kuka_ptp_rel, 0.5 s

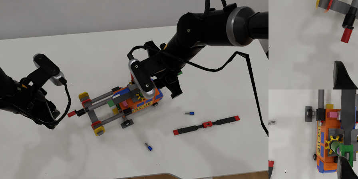R joints 30 113 -70 21 34 -100, 345 -54 201, 14 32 -94, 90 36 26, 23. L joints -15 97 -42 -23 21 55, 299 199 188, 22 -22 -95, -76 -65 -3, 25. Camera 19 24 718, 51 -6 -86, -11 -99 0

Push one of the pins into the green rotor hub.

R: PTP_REL {A1 -0.11, A2 -0.37, A3 0.00, A4 -0.09, A5 0.28, A6 0.27}
R: GRIP(22.3)
L: GRIP(24.8)
